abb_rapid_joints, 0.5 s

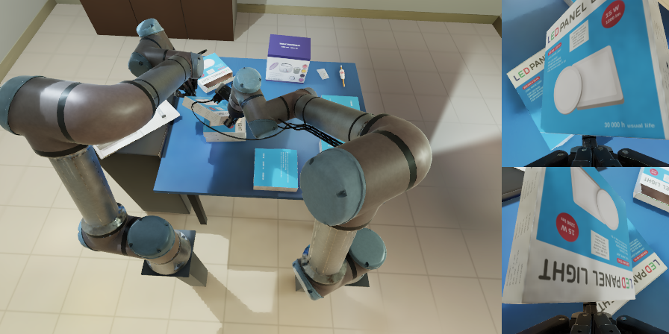R joints 118 -77 109 -142 -88 150, 476 109 169, 28 18 -94, 84 -53 15, 0. L joints 83 -72 97 -114 -110 -62, 584 280 168, -5 -33 -94, -84 53 -14, 0. Camera -189 28 986, 49 1 -87, 5 -100 2
T_ROB_R: MoveAbsJ [118.0,-76.5,108.7,-142.1,-88.3,149.9], vmax, fine, tool0;
T_ROB_R: g_MoveTo 0.0;
T_ROB_L: MoveAbsJ [83.4,-72.2,97.0,-114.0,-109.8,-62.3], vmax, fine, tool0;
T_ROB_L: g_MoveTo 0.5;

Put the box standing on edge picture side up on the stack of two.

T_ROB_R: MoveAbsJ [117.1,-74.9,112.3,-154.3,-92.2,136.6], vmax, fine, tool0;
T_ROB_R: g_MoveTo 0.4;
T_ROB_L: MoveAbsJ [84.5,-76.1,109.7,-136.5,-113.2,-71.9], vmax, fine, tool0;
T_ROB_L: g_MoveTo 0.0;
